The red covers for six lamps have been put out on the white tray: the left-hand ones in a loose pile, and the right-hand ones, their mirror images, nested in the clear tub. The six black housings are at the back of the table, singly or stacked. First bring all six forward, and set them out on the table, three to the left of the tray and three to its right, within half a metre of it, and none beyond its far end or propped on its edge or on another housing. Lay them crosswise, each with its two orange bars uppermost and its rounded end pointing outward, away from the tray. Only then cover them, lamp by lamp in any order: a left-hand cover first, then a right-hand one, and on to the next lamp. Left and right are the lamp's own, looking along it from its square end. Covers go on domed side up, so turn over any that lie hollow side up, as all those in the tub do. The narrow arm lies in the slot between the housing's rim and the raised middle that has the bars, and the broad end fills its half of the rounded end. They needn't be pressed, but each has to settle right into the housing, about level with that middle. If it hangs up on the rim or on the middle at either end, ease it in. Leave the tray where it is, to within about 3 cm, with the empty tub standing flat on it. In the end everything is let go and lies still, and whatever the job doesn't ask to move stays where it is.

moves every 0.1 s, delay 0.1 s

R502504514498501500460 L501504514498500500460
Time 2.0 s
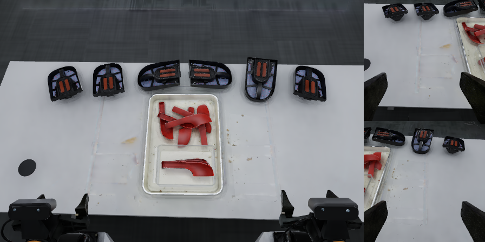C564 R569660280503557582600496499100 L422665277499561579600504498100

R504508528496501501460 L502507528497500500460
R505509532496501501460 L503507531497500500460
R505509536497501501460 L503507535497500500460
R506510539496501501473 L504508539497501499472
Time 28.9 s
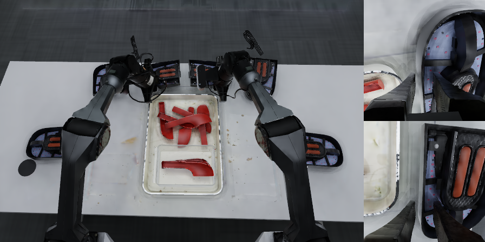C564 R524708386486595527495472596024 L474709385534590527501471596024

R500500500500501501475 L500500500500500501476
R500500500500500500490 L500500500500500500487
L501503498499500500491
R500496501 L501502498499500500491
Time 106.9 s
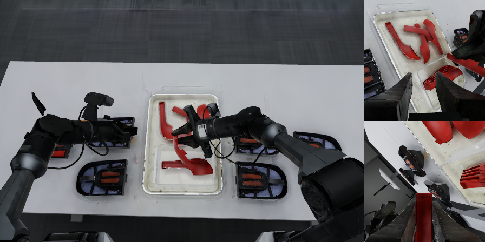C564 R489679322415553506536564432020 L461669323564570532574456450031

R506495484476511509490 L523492484515519495500
R506495484476511509490 L523491484515519495500
R506494484475510509490 L522491483515518495500
R506494485475510509490 L521491483515518495500
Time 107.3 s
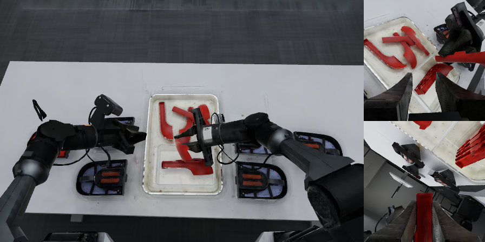C564 R490677317412547504521548415020 L469665319573561529559464427031

R506493485475509508490 L520491483515518495500
R505493485475509508490 L519491482516517494500
R505493485475509508490 L519491482516517494500
R506493485474509508490 L518491482516517494500
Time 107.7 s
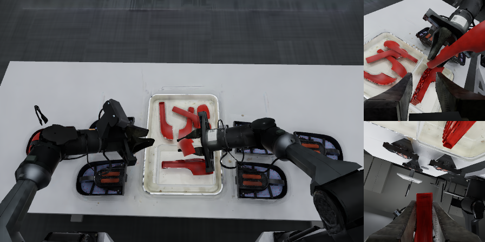C564 R492674313409541502509527404020 L475661315582553524541478411031

R506494485474508508490 L517491482516517493500
R506493485474508508490 L516491481517516493500
R504496489481505506490 L518496485511513494500
R502498493489503504490 L518500490506510496500
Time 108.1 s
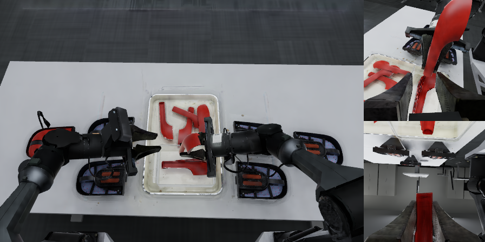C564 R493671308406535501500502400020 L481657310588543518522495402031

R501500497495501502490 L516504495501507497500
R501501498496501501490 L513507498499505498500
R502501498497501501490 L511507500498503498500
R502501498497501501490 L510505502498503498500
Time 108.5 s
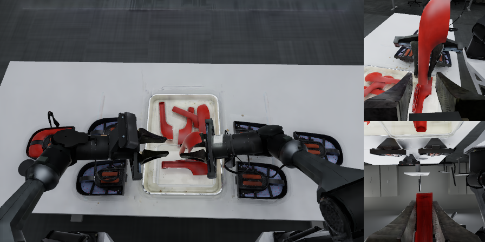C564 R493670307406534501498497400020 L486657307591540511512500401031

R501501498 L509505503499502499500
L509506503499502499500
L507506503
L504506504
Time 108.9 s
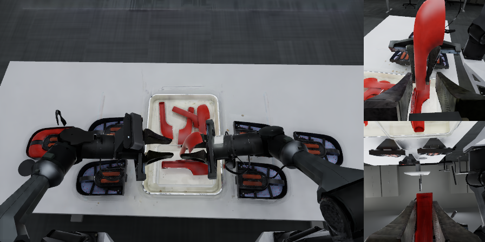C564 R494671307406533501498495400020 L490658306592539507508500400031

L502505505
L501505505
L500505505
L500505505
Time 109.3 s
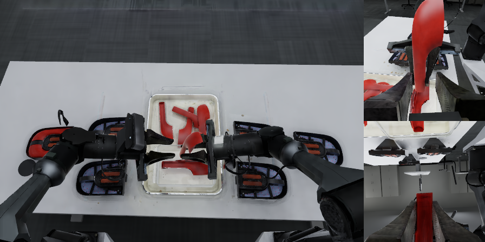C564 R494671307406533501498495400020 L490658306592538507507500400031

L500504504
L500502503
hold
hold
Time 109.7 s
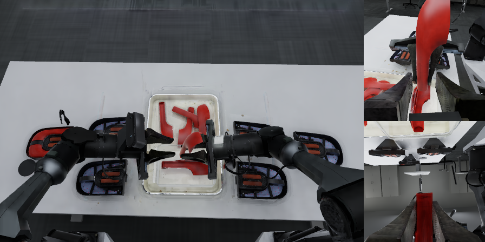C564 R494671307406533501497495400020 L490659307592539508509499400031

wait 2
L507502500
L512504501501499499500
L514505502
L510504501
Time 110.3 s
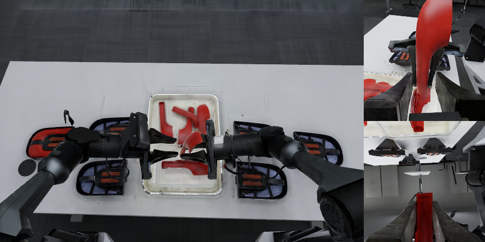C564 R494671307406533501497495400020 L493659308592538508509499400031

L508505500500498499500
L507505499
L507505499500498499500
L507506499
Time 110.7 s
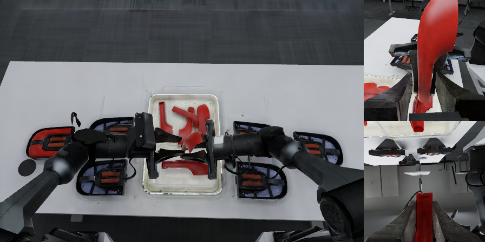C564 R494671307406533501497495400020 L496660309592537510511500401031

L508506499
L507506498500499500500
L504505498
L501504498
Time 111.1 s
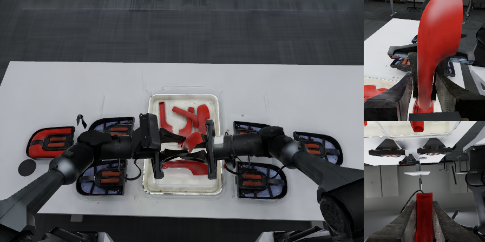C564 R494671307406533501497495400020 L499661309593536512512501401031

L499504498
L499504497
L499504497
L499503497
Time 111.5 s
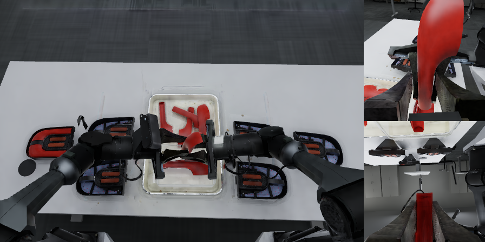C564 R494671307406533501497495400020 L499661309593536512513501401031

L500502498
hold
hold
hold
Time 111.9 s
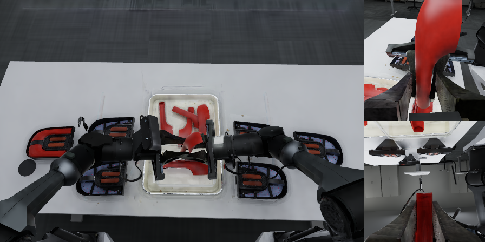C564 R494671307406533501497495400020 L499662308592536512512501401031

L500500500500500500468
L500500500500500500468
L500500500500500500480
L500500500500500500480
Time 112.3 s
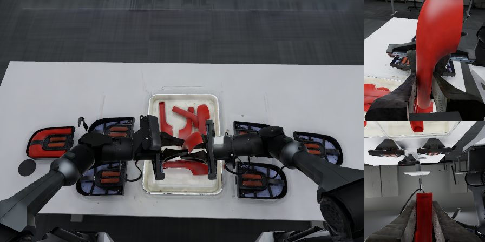C564 R494671307406533500498495400020 L499662308592536512513501401020

L500500500500500500480
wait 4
R500500501500500500524
R500500501500500500524
R500500501500500500518
hold
hold
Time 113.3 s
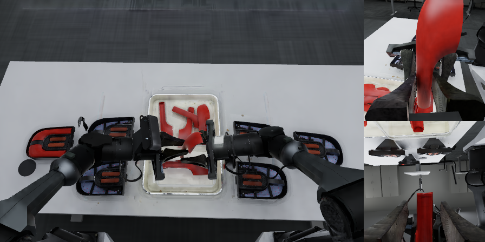C564 R494671307406533501497494400043 L499662308592536512513501401020

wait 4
R512497498502499498500 L485496498498499500490
R524494496505497497500 L471492497496497501490
R522493495504497497500 L473491496496498501490
R511498489509493494500 L479496495491496501490
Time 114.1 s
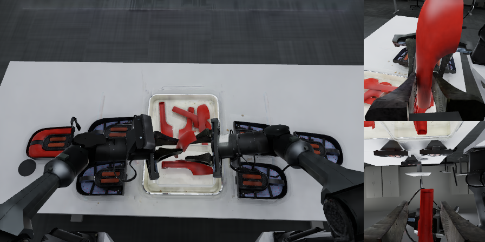C564 R498670308406534502497497400043 L494661309592538514516499401020

R501504485513491490500 L483501496486492501490
R497507484517489488500 L483505497481489502490
R496508486520488487500 L482506498480487502490
R497508488521487487500 L481507499480486502490
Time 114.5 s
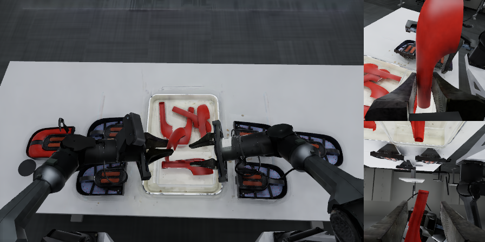C564 R500671304410543498506508400043 L488662308590541516524484404020

R499508489521486487500 L481508500480485503490
R500507490521485487500 L481508501481484503490
R500507491521484487500 L481508501481484503490
R501507492520484487500 L480508501481484503490
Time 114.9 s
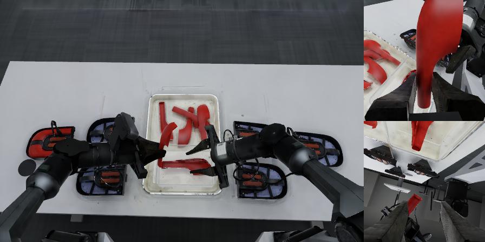C564 R499674300417555494523525406043 L482665307586547520540464416020

R502507493520484488500 L480508500481484503490
R502507494520483488500 L480509500481483503490
R502506495520482488500 L480509500481483502490
R503506496519482489500 L480509500481483502490
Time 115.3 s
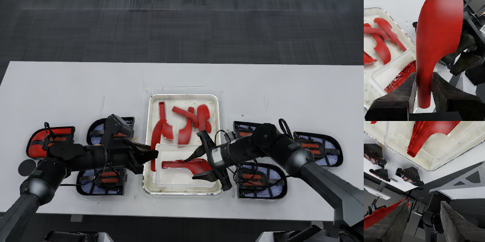C564 R500676297426567491544537418043 L477668307581554523554448434020

R504505497519482489500 L480509499482483502490
R504505498518481490500 L480509498482483502490
R503505499518480490500 L480509498482483502490
R503505500518480490500 L480508497482482502490
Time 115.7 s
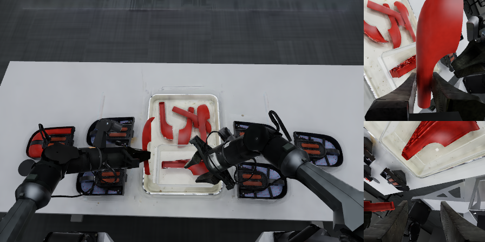C564 R501679295437577488563543435043 L471671306575560526565437457020

R504506499517479490500 L481508497482482502490
R504506500515480490500 L482508496483483502490
R503506501513482491500 L484507496486486502490
R502506501511485493500 L486505496488488501490
